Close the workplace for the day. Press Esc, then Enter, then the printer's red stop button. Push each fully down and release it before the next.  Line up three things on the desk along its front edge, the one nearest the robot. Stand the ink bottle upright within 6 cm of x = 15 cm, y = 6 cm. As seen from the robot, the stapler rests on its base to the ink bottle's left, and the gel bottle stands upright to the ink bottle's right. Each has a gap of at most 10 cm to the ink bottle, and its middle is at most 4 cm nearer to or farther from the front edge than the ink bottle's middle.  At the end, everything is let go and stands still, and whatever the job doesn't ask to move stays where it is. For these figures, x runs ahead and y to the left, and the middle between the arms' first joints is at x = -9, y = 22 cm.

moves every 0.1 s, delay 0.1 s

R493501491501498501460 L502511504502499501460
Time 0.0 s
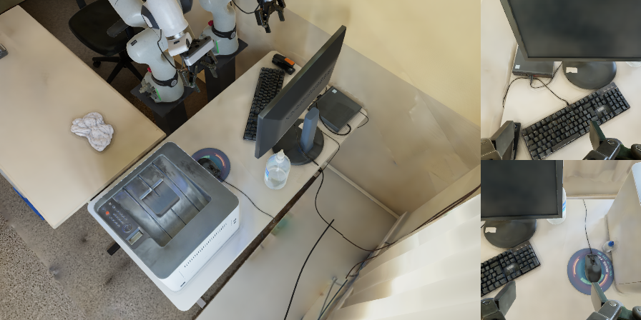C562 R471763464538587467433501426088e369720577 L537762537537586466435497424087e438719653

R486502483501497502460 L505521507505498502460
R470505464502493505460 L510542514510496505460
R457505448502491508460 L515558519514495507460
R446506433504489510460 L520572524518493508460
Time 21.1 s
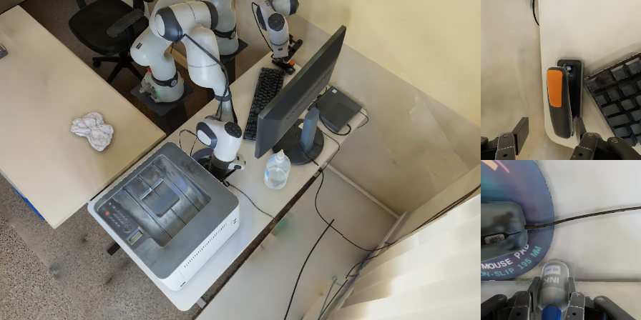C562 R469854399474593473573501431036e456714495 L555837574520591537437540434058e480691603

R500508499500499499464
R500508499
R500508499
R500508499
R500508499
R504498503500494500490
R508489508500490500490
R510482511500487500490
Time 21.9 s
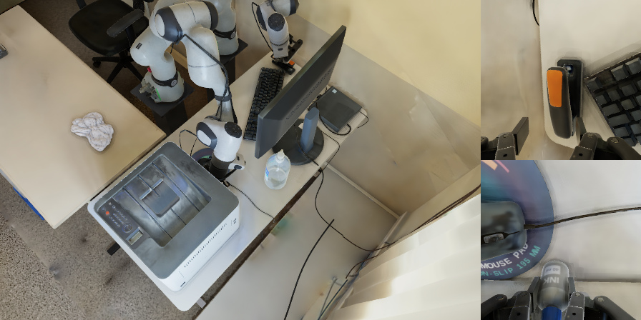C562 R470854398474593472574500433036e456714495 L555837574520591537437540434058e480691603

R511475515500486500490
R507476516500489500490
R502480516500492499490
R498485514500495499490
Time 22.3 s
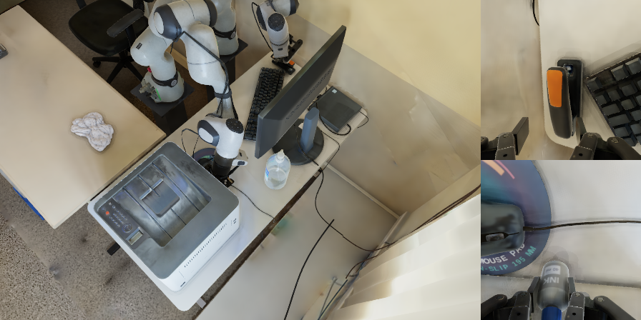C562 R474851399477593470580500440036e455712496 L555837574520591537437540434058e480691603

R496490512500496500490
R495492510500497500490
R496492509500497501490
R497492508
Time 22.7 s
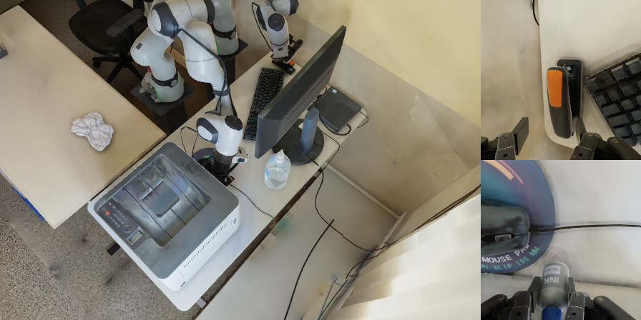C562 R474850400478593470582500442036e453710498 L555837574520591537437540434058e480691603

R498493506
R499495504
R499498501
hold
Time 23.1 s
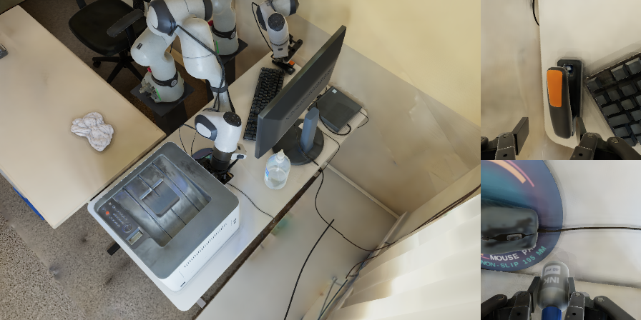C562 R473848402479593469583500444036e451708499 L555837574520591537437540434058e480691603

R500502498
R500502498
R500502498
R500502498
R500502498
R500502498
R500502498
R500502498
R509502508500492500490
R518502518500484500490
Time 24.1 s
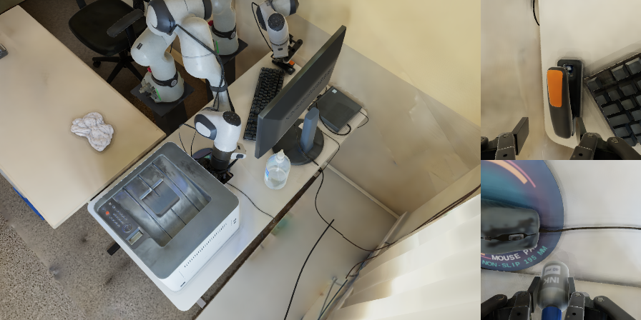C562 R473848403479593469583500444036e451708500 L555837574520591537437540434058e480691603

R531502537500480500490
R540501555501480499490
R536498571501492498490
R528494581501503497490
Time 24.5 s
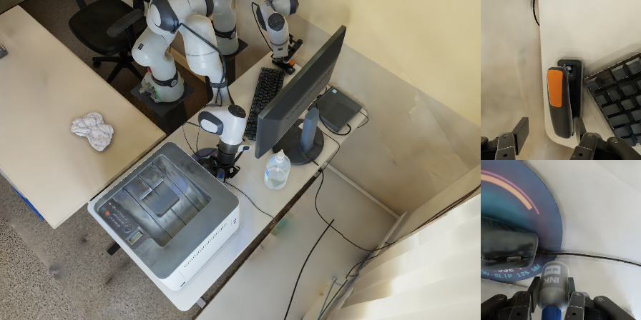C562 R481850411482592465591502458036e452707503 L555837574520591537437540434058e480691603

R510491586501517497490
R494490588502527498490
R482489584502533498490
R477489580502536498490
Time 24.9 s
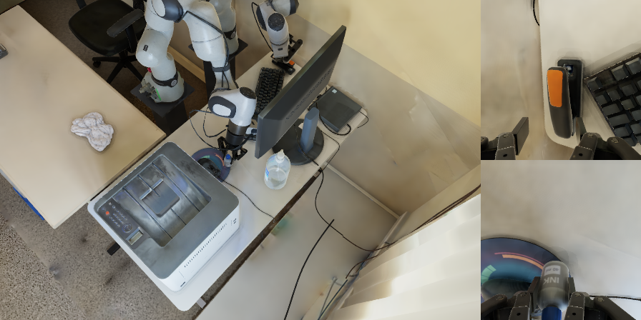C562 R487851434477592467583501444036e451703513 L555837574520591537437540434058e480691603

R474490578502537497490
R475491578502538496490
R476492580503538496490
R478493582504538496490
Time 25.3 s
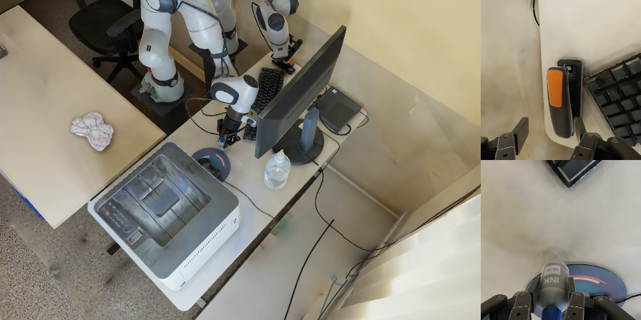C562 R480850454466591475557499418036e444698518 L555837574520591537437540434058e480691603

R479493583504538496490
R480493583504538496490
R482493579504536496490
R483492575504534496490
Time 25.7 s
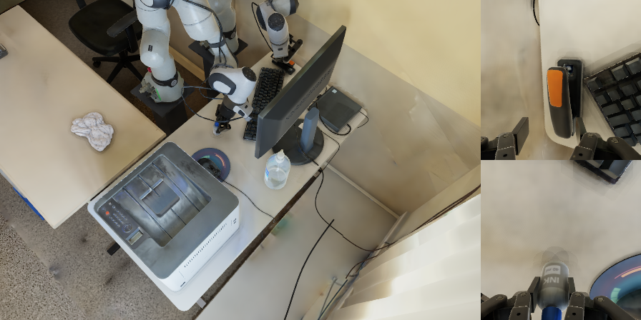C562 R473850475461591488522497403036e437695521 L555837574520591537437540434058e480691603

R487494564503529496490
R490496554503524496490
R494501539504516496490
R498506527504510496490
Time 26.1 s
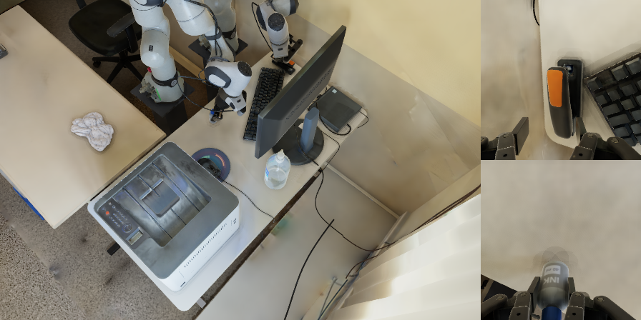C562 R468850490460592499495496400036e431693522 L555837574520591537437540434058e480691603

R502507518504505496490
R505507513503504496490
R505508511502503497490
R506509509502502497490
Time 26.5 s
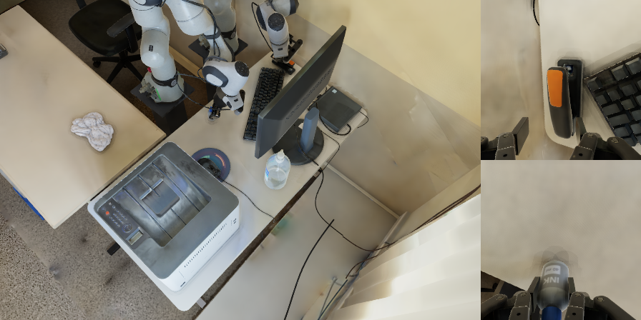C562 R467852493461592502490498400036e430693522 L555837574520591537437540434058e480691603

R505511509502502498490
R505512508502502498490
R505511508502502498490
R505508507502501498490
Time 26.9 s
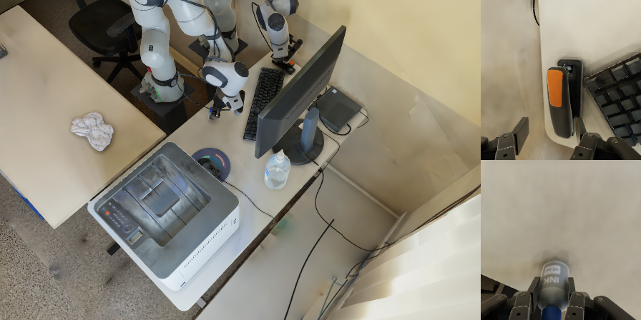C562 R467853494461592502490498401036e432693522 L555837574520591537437540434058e480691603

R505506507502501498490
R505504507503501498490
R506504507503501498490
R506504507503501498490
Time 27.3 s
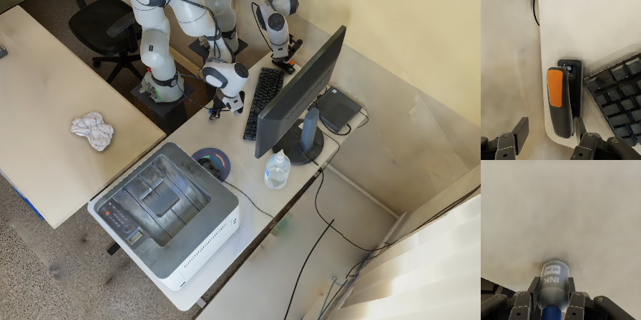C562 R467854494461592502489498401036e433694522 L555837574520591537437540434058e480691603

R505503506
R502503503
R501502501
hold
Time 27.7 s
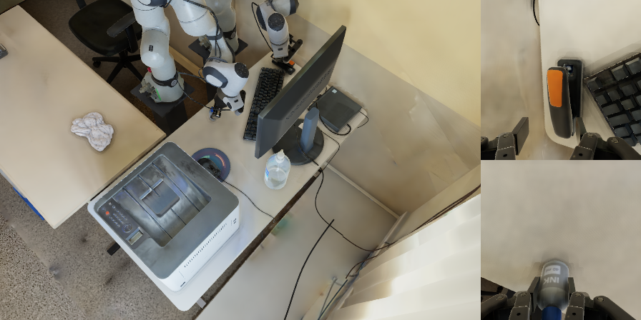C562 R468854496462593504489500401036e434694523 L555837574520591537437540434058e480691603

R500502499
R500502499
R500502498
R500502499
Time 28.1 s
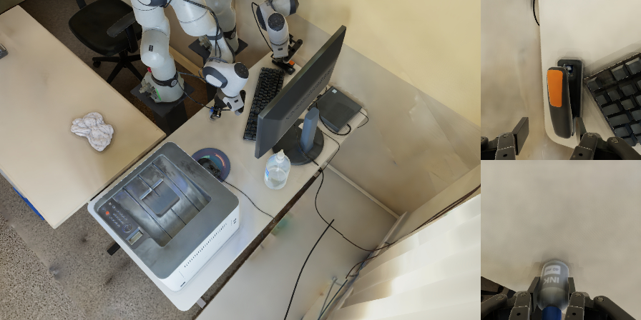C562 R468855496463593505489500401036e434694523 L555837574520591537437540434058e480691603

R500502499
R500502499
R500502499
R500502499
R500502499499500500522
R500502499499500500522
R500502499499500500522
R499501499499500500517
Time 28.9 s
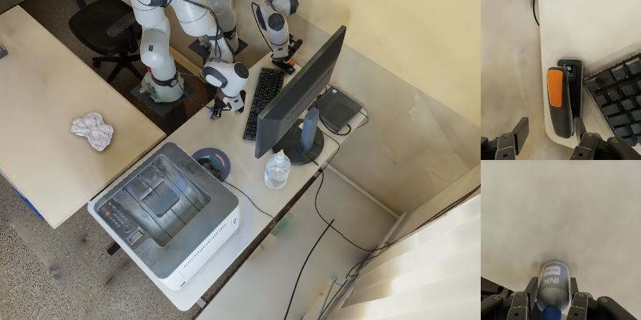C562 R468855496463593504489500401048e434694523 L555837574520591537437540434058e480691603

R498499499
R498497499
R500496499
R500496499
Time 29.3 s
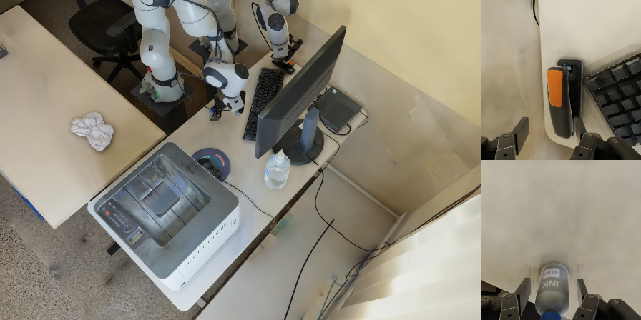C562 R468856496462593504489500401058e435694523 L555837574520591537437540434058e480691603

R500496499
R500496500
R501496500
R501496500
R506483500
R511471499
R516452494501506501500
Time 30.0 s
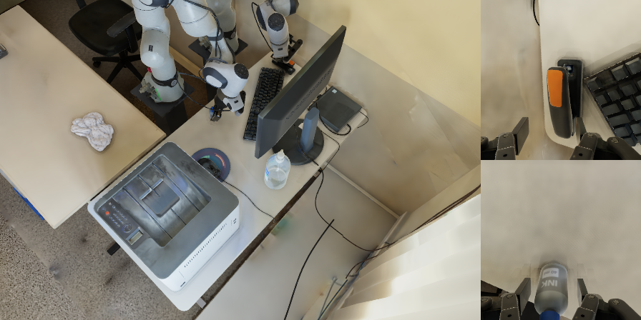C562 R469855495463593504489500401058e434694522 L555837574520591537437540434058e480691603

R519439490501511501500
R516439483502521502500
R512445478503529502500
R506457476505535502500
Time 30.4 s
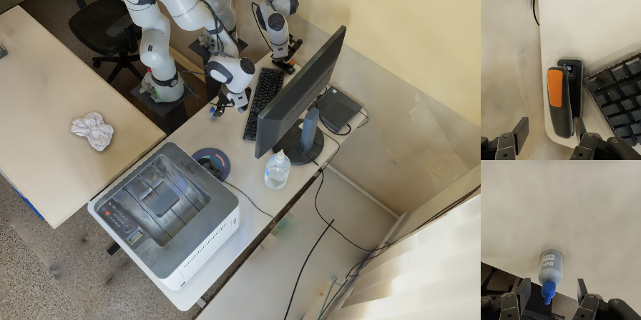C562 R474839492462592509476499403058e424692522 L555837574520591537437540434058e480691603

R503467475506538503500
R502474475506538504500
R503477476506538504500
R505478475506538505500
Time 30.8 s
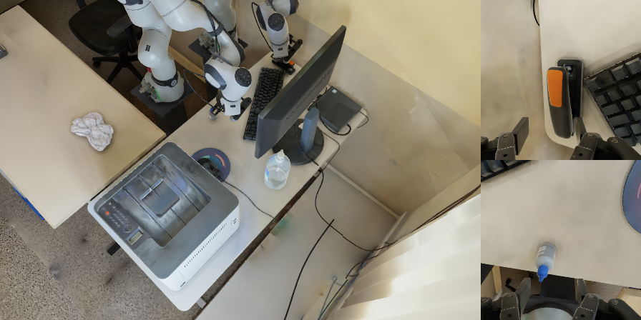C562 R474828483468591526442503418058e418692521 L555837574520591537437540434058e480691603

R507479474506539505500
R508480470506539506500
R510482467507538506500
R513483463507538506500
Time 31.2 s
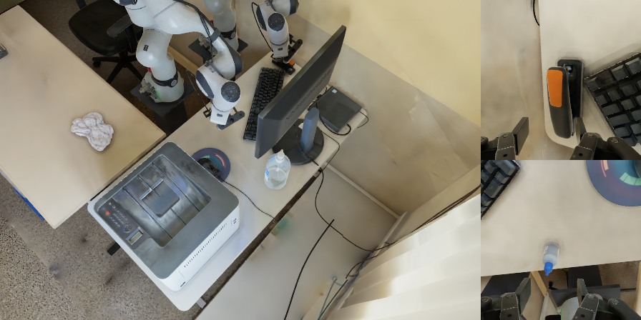C562 R474819476480589541415505448058e417692519 L555837574520591537437540434058e480691603

R515483460507538506500
R519483454507538506500
R522483450507538505500
R527483441508537504500
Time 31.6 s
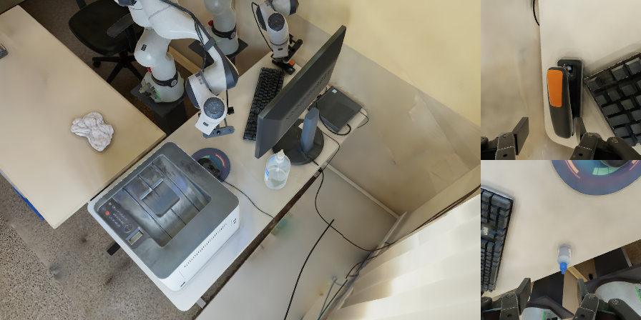C562 R476811465497585552401505485058e420693516 L555837574520591537437540434058e480691603

R532484433508537504500
R538486424508535503500
R544489417508532503500
R548492413508529503500
